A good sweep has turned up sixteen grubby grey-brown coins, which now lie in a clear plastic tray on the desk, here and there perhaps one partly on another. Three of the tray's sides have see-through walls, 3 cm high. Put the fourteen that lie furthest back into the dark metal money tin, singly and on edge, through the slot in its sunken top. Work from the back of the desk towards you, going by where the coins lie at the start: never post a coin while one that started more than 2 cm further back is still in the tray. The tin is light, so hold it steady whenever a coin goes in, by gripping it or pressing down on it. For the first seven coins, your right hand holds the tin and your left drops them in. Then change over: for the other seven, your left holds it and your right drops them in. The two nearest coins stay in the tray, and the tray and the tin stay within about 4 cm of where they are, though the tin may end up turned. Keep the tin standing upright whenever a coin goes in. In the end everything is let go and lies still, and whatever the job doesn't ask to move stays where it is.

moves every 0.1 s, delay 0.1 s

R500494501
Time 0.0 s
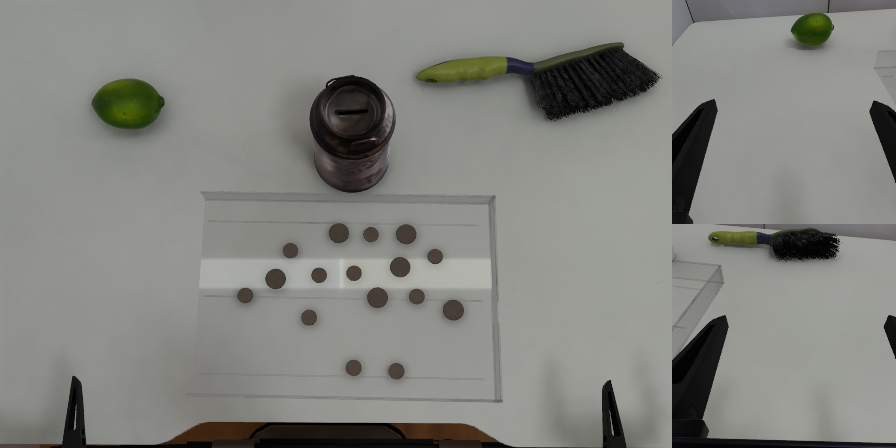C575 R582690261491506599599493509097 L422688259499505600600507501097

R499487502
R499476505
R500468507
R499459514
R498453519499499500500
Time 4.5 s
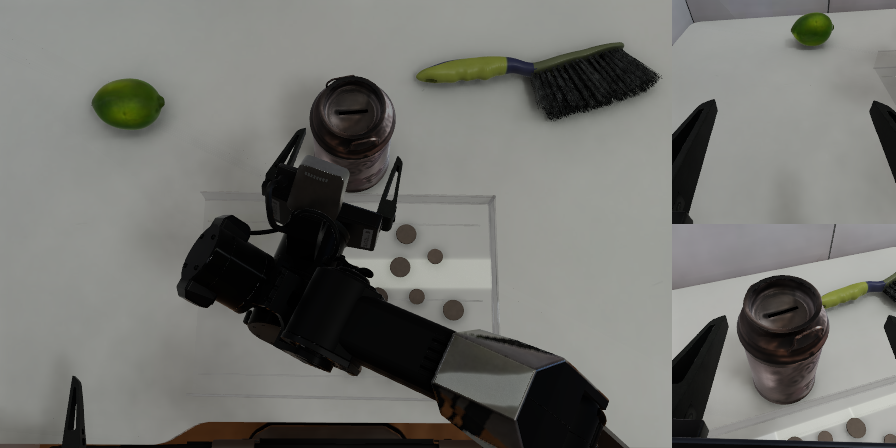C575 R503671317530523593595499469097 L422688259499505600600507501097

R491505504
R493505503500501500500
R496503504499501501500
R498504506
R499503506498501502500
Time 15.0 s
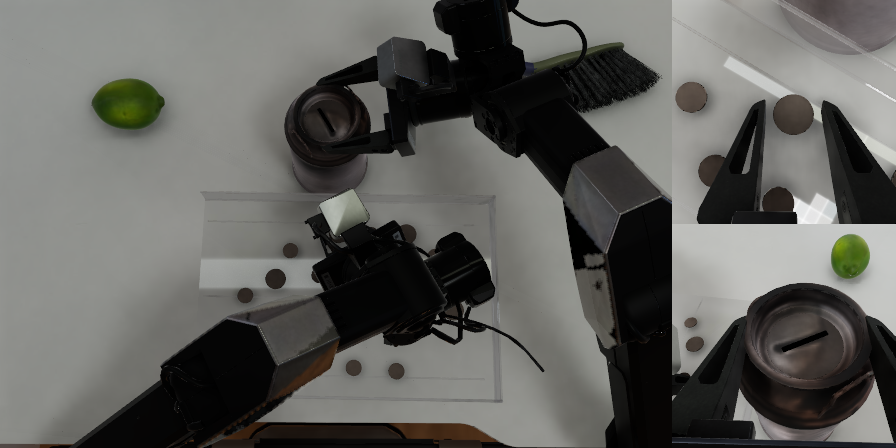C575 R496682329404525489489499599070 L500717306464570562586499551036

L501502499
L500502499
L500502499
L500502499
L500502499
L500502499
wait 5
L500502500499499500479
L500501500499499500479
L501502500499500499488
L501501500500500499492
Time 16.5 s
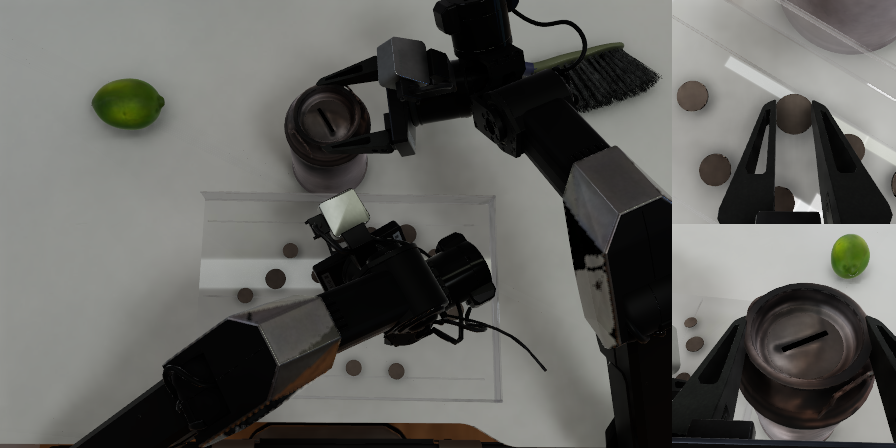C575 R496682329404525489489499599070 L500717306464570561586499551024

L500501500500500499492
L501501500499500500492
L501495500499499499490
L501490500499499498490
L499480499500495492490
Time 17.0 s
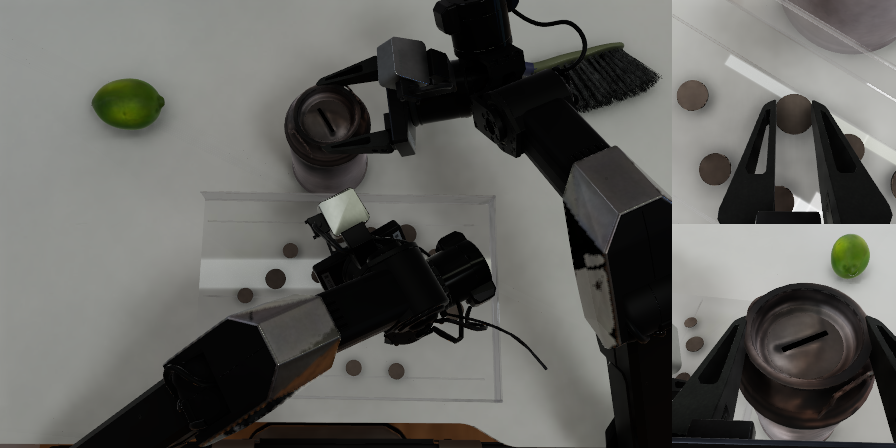C575 R496682329404525489489499599070 L500717306464571560586500552024

L498470499501491487490
L497466501502489484490
L496464504503487482490
L495466503502487481490
L495467503501487481490
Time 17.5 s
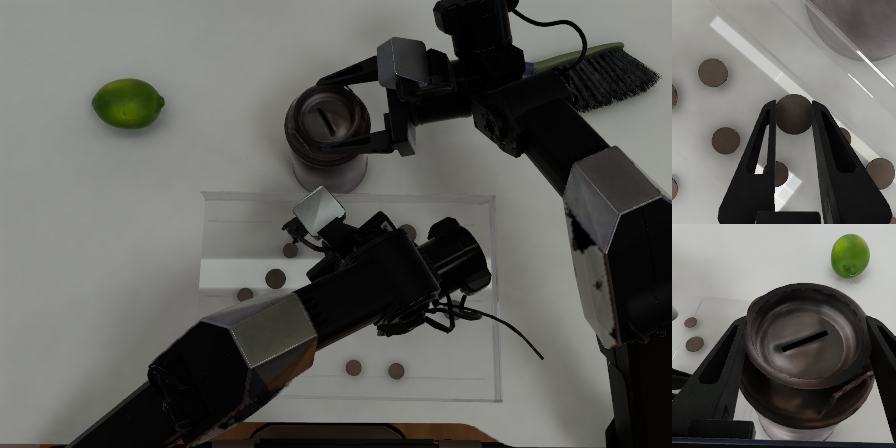C575 R496682329404525489489499599070 L499711304470581551572484568024

L494467504501487482490
L493467505500487483490
L493467506500487482490
L493466507500487482490
L492464508499487482490
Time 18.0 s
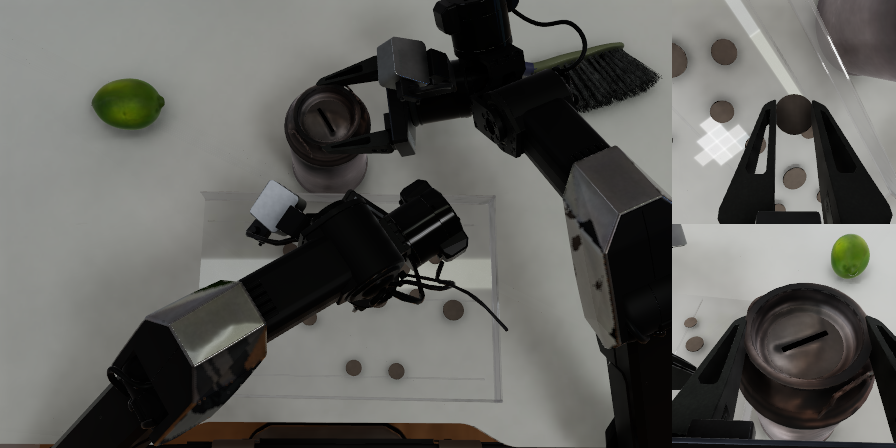C575 R496682329404525489489499599070 L497703304483590541548472583024

L491463508499488482490
L490464509500487482490
L489464509500487483490
L490463509500487483490
L490465510500487482490
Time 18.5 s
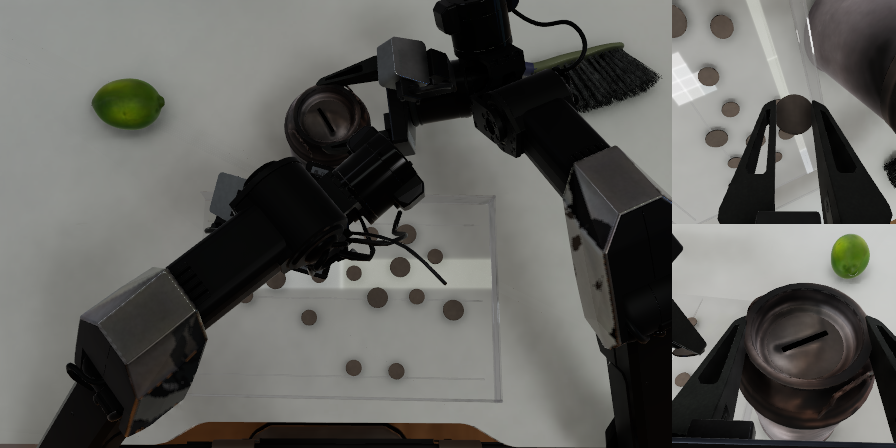C575 R496682329404525489489499599070 L495693305499595532524469592024

L491468511500487483490
L491468512501486483490
L493471514501487483490
L494472514501487483490
L495474516501487483490
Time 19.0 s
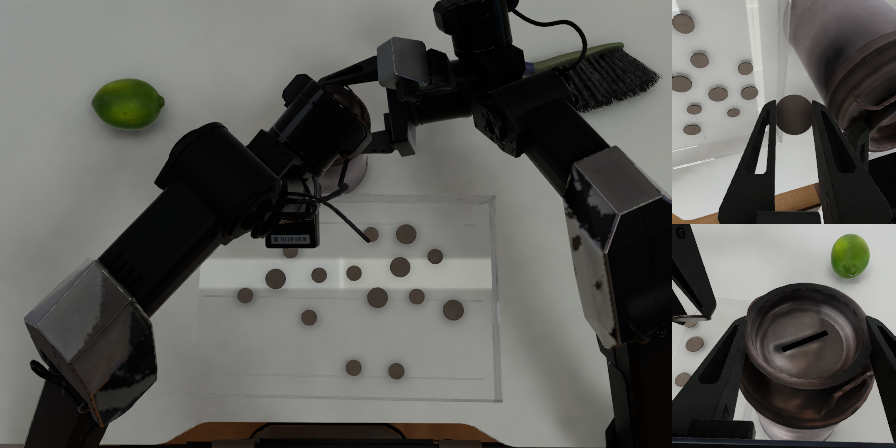C575 R496682329404525489489499599070 L493684310521594528491473596024

L496475517501487483490
L495476517500487483490
L495478517500487483490
L495478519500488483490
L495478519499488483490
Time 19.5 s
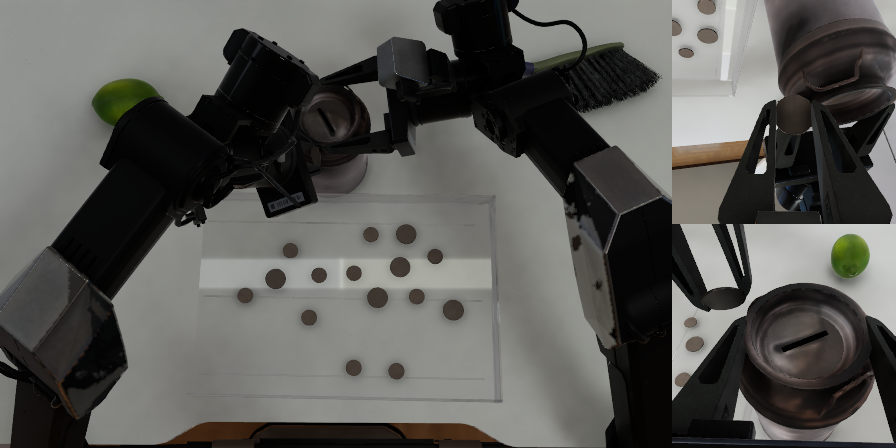C575 R496682329404525489489499599070 L494678318542586530465485593024

L495479521499488483490
L496483521499489485490
L495486514500493491490
L497493510501496496490
L500497508501496498490
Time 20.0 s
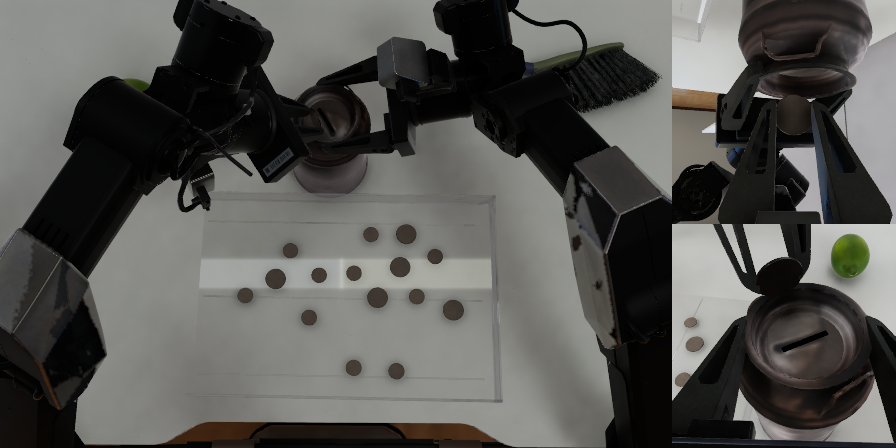C575 R496682329404525489489499599070 L494675325555578532451499587024

L501499508501496498490
L501498507501497499490
L500497506
L500497505
L500498504502499500490
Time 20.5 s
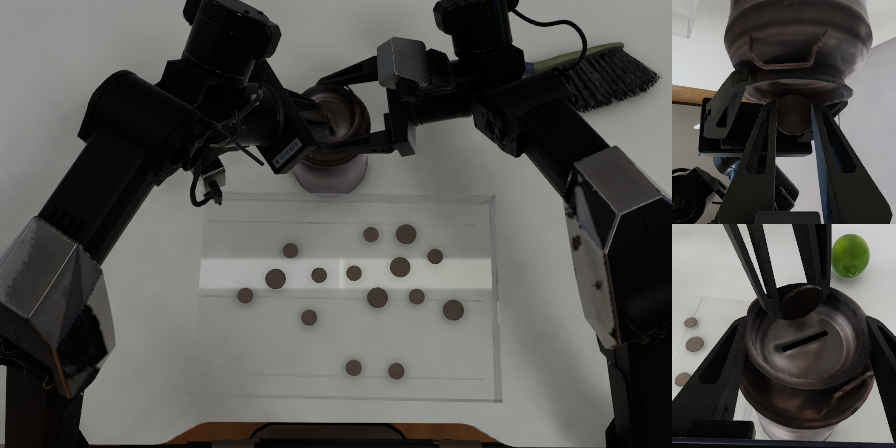C575 R496682329404525489489499599070 L496678328555577532449501586024

L500497503501499501490
L499496502
L499494503
L498492501503499500490
L497490501503499500490
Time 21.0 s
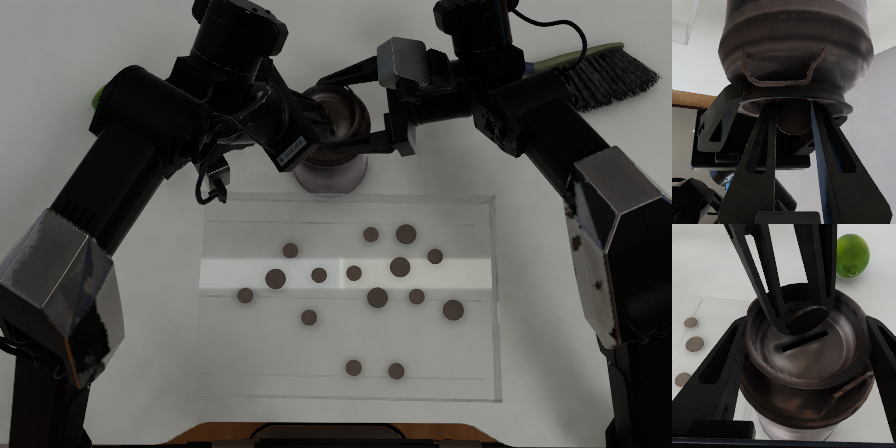C575 R496682329404525489489499599070 L496680328554578530449502586024

L497489500503499500490
L498489501503499500490
L498491501
L499494500
L499497500
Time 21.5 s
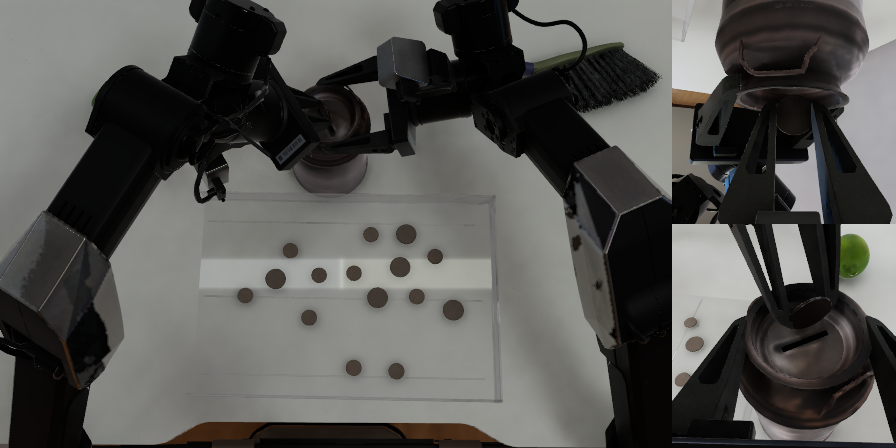C575 R496682329404525489489499599070 L496678329554578532448500585024

hold
hold
hold
L500503499
L501505499
L501506498
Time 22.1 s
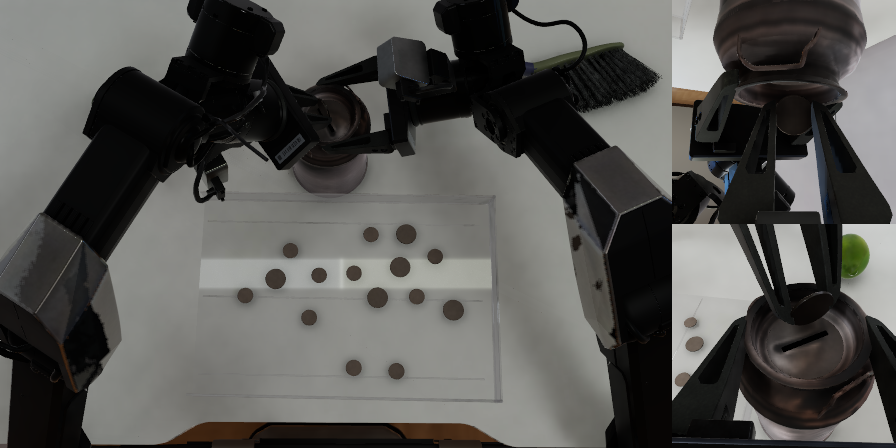C575 R496682329404525489489499599070 L496679329554578533448500585024

L501505498
L500503498
hold
hold
hold
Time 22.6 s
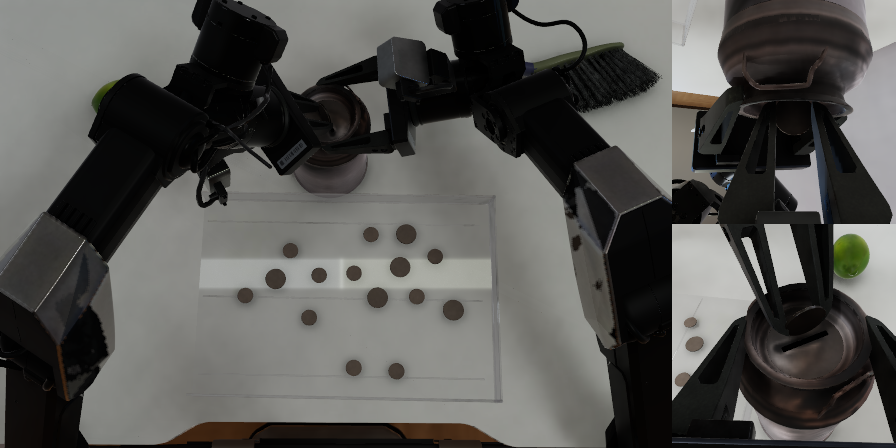C575 R496682329404525489489499599070 L496680328554578533448500585024

hold
hold
L501502501
L502505502
L502507501
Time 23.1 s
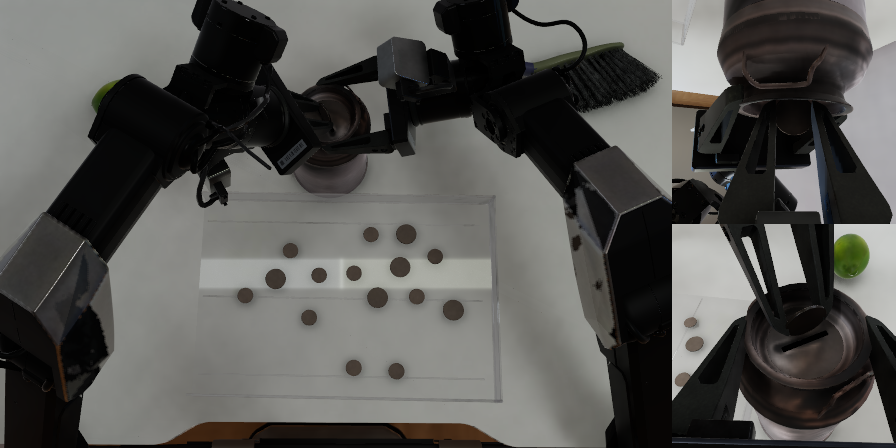C575 R496682329404525489489499599070 L496680328554577533448500585024

L501507500
L500506500
L500504500
hold
hold
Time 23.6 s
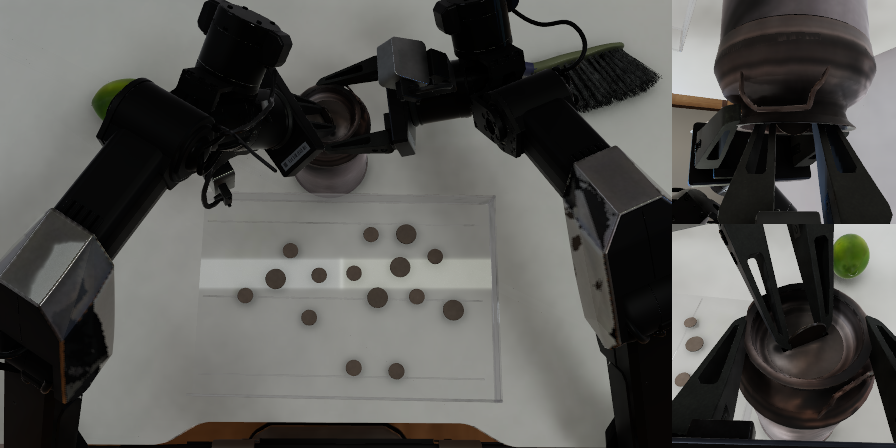C575 R496682329404525489489499599070 L497683329554578533448500585024

hold
hold
L500500500500500500514
L500500500500500500506
hold
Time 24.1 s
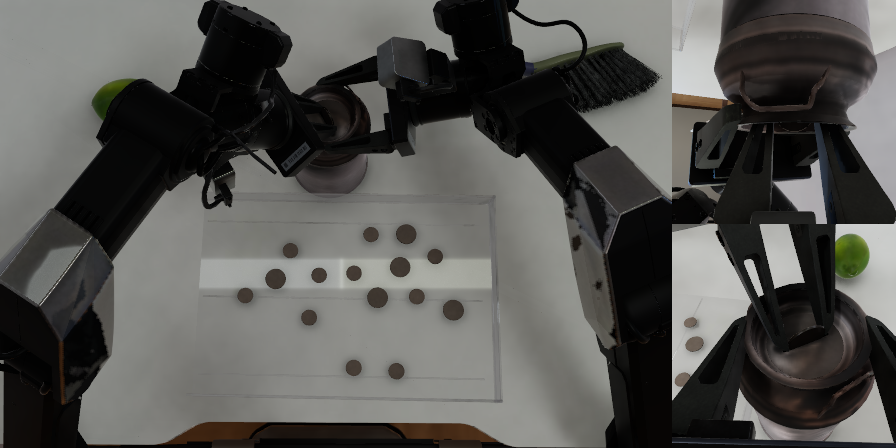C575 R496682329404525489489499599070 L497682329554577533448500585032

hold
hold
hold
hold
L498495500
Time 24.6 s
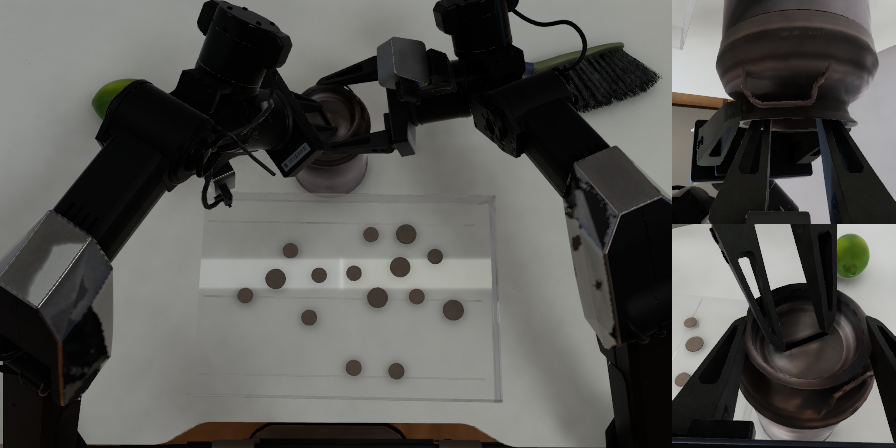C575 R496682329404525489489499599070 L497682328554577533448500585029

L497489499
L498483494505503502500
L500479491510506504500
L502482486512508507507
L504485483514510508507
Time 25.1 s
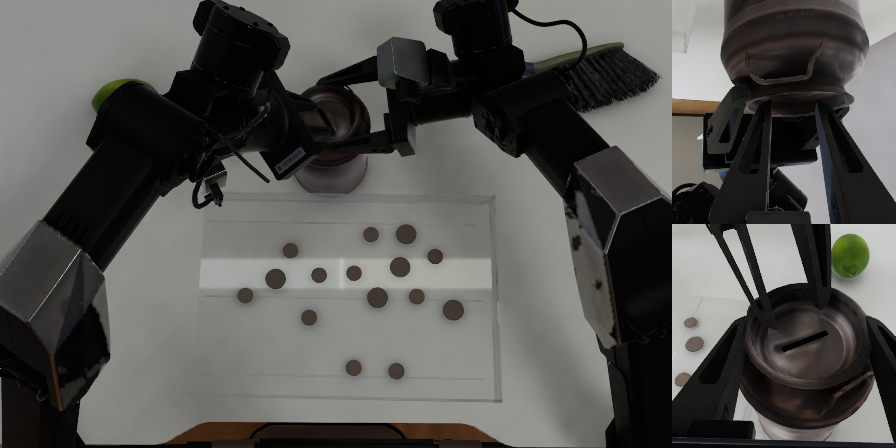C575 R496682329404525489489499599070 L496678326551578536452491587030

L505490482514511509500
L505492482513511510500
L505492483513511510500
L505494483513511510500
L504497483512511510500
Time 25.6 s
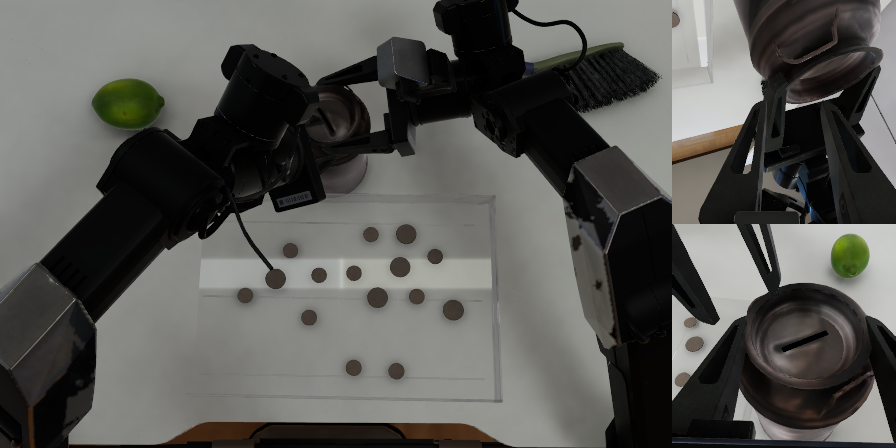C575 R496682329404525489489499599070 L497676319542579545473464589035

L504498483512511510500
L504500485512511510500
L505501485512511511500
L506504486511511511500
L507506486511512511500
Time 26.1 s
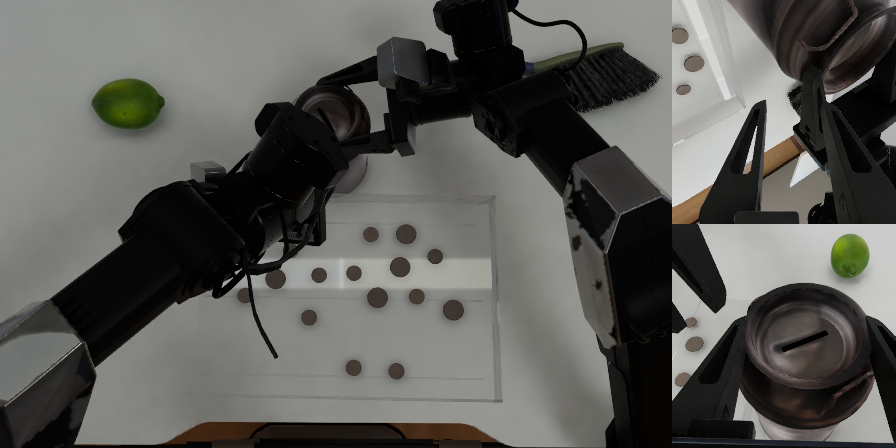C575 R496682329404525489489499599070 L499679312533577554503442581035

L507510487510512511500
L508513487509512512500
L510516489509512513500
L512519490508512513500
L513521492506511514500
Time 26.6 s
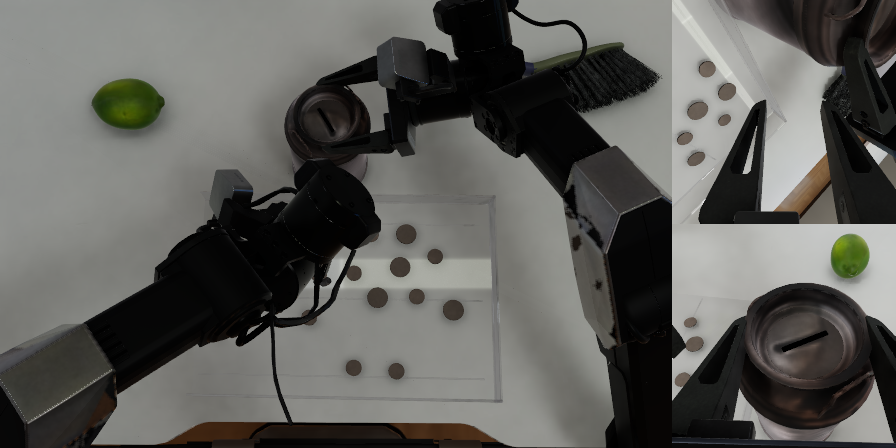C575 R496682329404525489489499599070 L503685308528574561533433567035

L513523493505511515500
L515524494505511516500
L516524495504510516500
L517523496503510517500
L518521498503510517500
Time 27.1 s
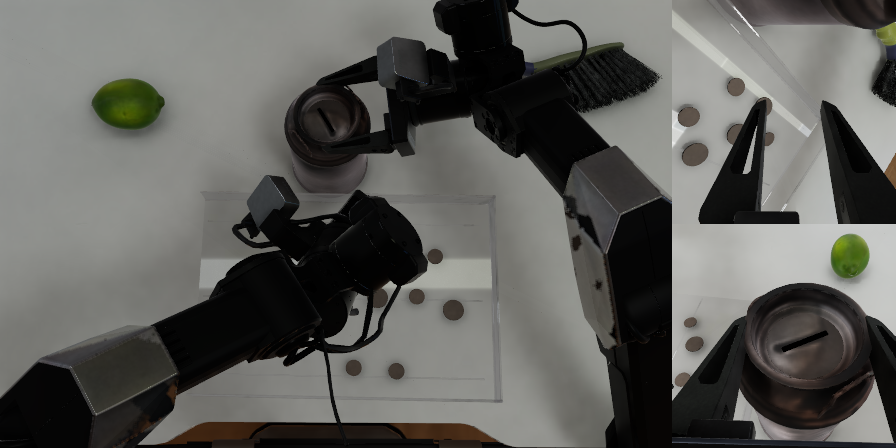C575 R496682329404525489489499599070 L507693306518576563559440554035

L518521499503509517500
L517521499503509518500
L516521500503509518500
L516520500503509518500
L515520501504509518500
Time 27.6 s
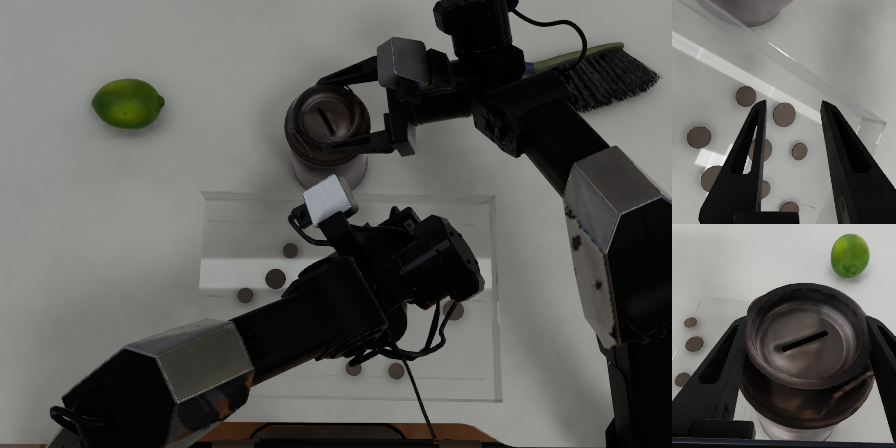C575 R496682329404525489489499599070 L514700306505575566582459540035

L516520501504508518500
L514521500503508519500
L514522500502508518500
L510518499501505511500
L508517499500504508500
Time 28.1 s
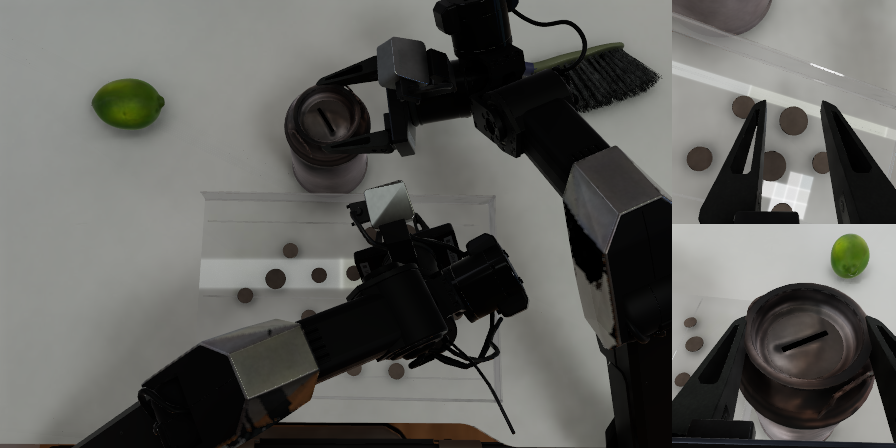C575 R496682329404525489489499599070 L519706306492571570595484527035

L505514500500505509500
L506511500500504508500
L505510500500503507500
L505509499500503504500
L504510499499502502500
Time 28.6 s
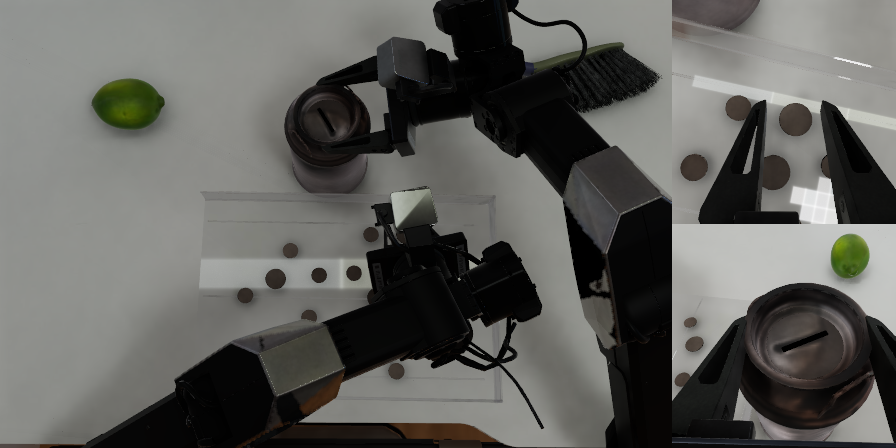C575 R496682329404525489489499599070 L520711307487569571598497521035

L503508499498501502500
L503508499498501502500
L503507500
L502505500
L501501500
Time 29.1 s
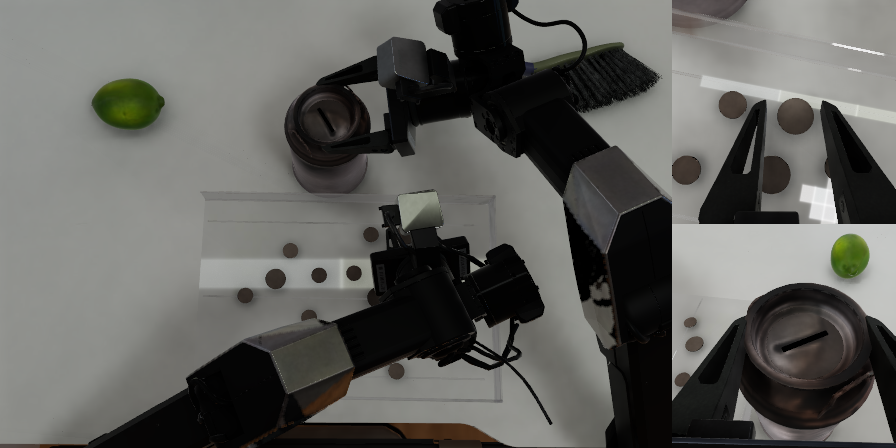C575 R496682329404525489489499599070 L521714306486570570598500520035

hold
hold
hold
L502503500
L502506499
L501508499
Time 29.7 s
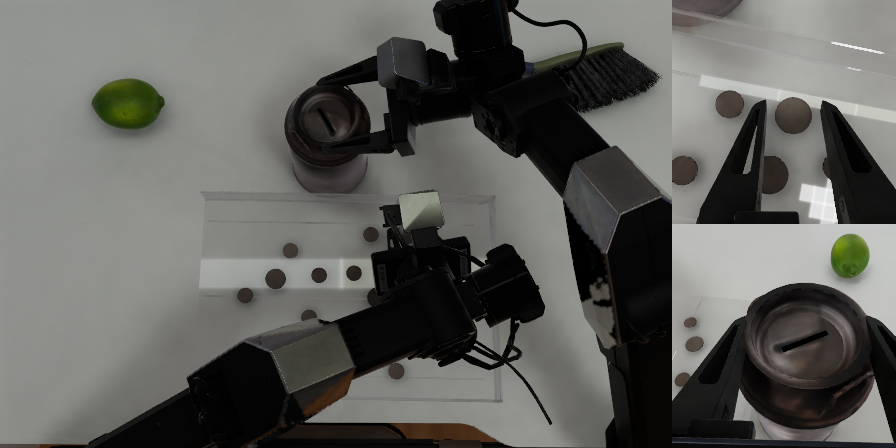C575 R496682329404525489489499599070 L521714306487570570598499519035

L500507498
L500506499
L500507499
L500505499
L500502499
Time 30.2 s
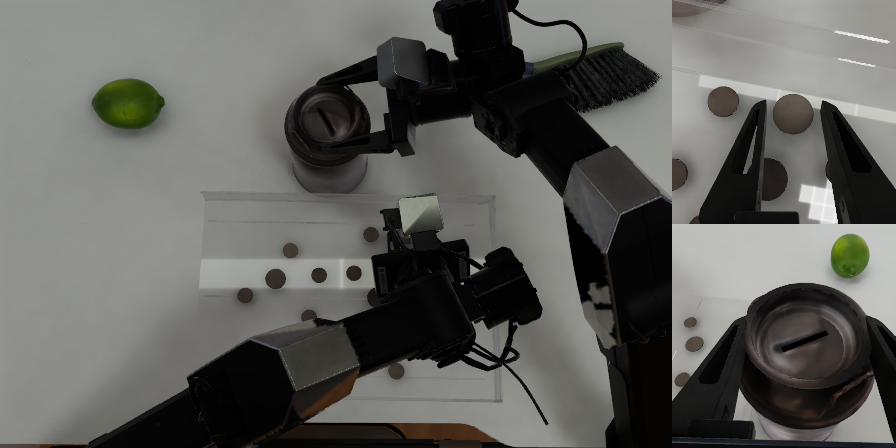C575 R496682329404525489489499599070 L521717306487570570598499519035

hold
hold
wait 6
L500501499499501500480
L500501499499501500480
L500501500500500500488
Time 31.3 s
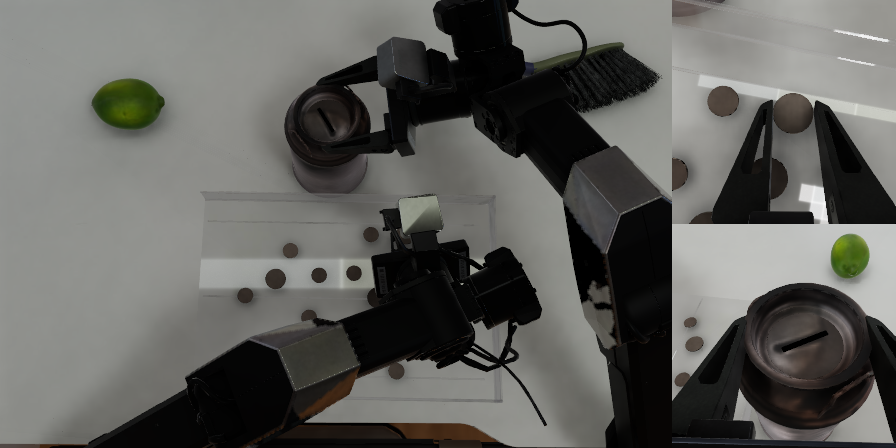C575 R496682329404525489489499599070 L522717306487571570598499519023

L500501500500500500493
L500501500500500500493
L500501500500500500493
L500495500500500499490
L500489500501499498490
L500481499500498490490
L500474499500497483490
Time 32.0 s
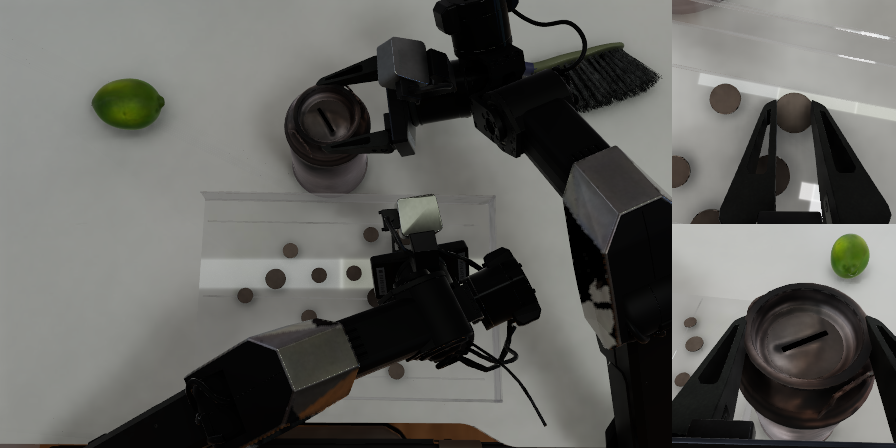C575 R496682329404525489489499599070 L522717305489572569598496520023

L496470498499496479490
L492468500499495478490
L489470500499495478490
L488472500499495478490
L486474499498495478490
